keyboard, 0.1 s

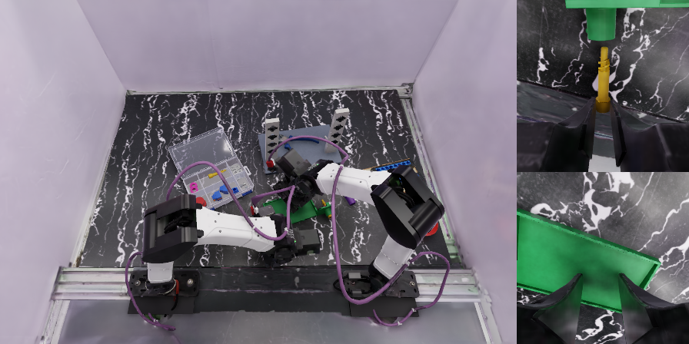R 96 919 429, -22 94 26, 76 0 65, 41. L 25 910 251, -10 95 30, 94 -1 33, 15. Camera 939, -2 86 51, 100 2 0

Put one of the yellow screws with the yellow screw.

R> d2 r12 w1 k1 e1 l1 L> a5 r13 w4 x15
